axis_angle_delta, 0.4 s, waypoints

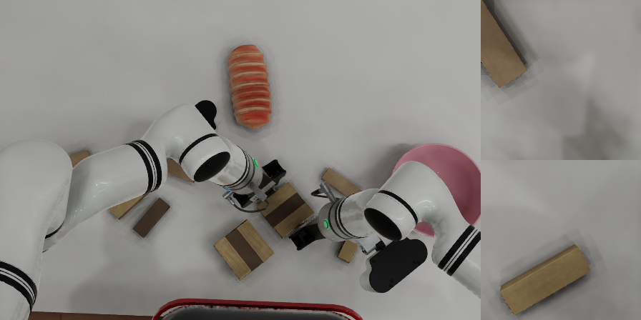R 262 -79 12, 4 27 -96, -63 76 18, 0. L 326 -23 12, 4 -29 -96, 63 -74 25, 0. Camera 104 15 1061, 25 1 -97, 4 -100 0

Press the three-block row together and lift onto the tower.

right position: 0.3 0.2 0.2; rotation: -0.12 -0.57 0.81 0.9
left position: 0.0 0.0 0.0; rotation: 0.03 0.02 -1.00 0.5
